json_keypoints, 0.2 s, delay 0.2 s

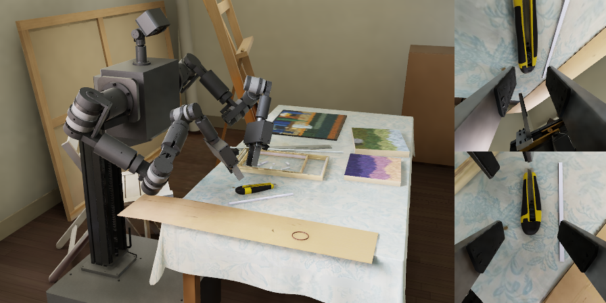R 375 1 90, 39 35 -86, 67 -74 1, 67. L 416 73 110, -5 -49 -87, 64 -68 34, 36. Camera 951 -1677 823, -32 88 -34, 94 34 0
{"right": {"points": [328.5, -40.5, 192.3, 345.6, 32.9, 89.4, 404.0, -30.9, 89.9]}, "left": {"points": [421.4, 131.2, 214.5, 433.6, 53.9, 119.4, 397.7, 91.9, 100.2]}}

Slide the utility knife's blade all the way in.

{"right": {"points": [321.1, -49.2, 210.5, 338.5, 24.5, 107.9, 396.5, -39.1, 108.2]}, "left": {"points": [421.4, 131.2, 214.6, 433.6, 53.8, 119.5, 397.6, 92.0, 100.2]}}
